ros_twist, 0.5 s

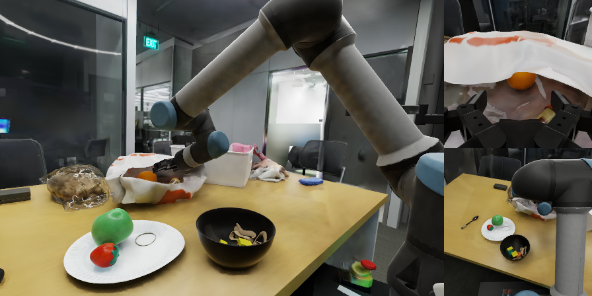R 764 -13 93, 90 2 -44, 0 -100 -6, 85. Camera 89 485 281, 62 -77 -11, -77 -63 6

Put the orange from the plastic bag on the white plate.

twist: {linear: {x: -0.001, y: 0.001, z: 0.000}, angular: {x: 0.00, y: 0.00, z: 0.00}}
gripper: {position: 0.085}
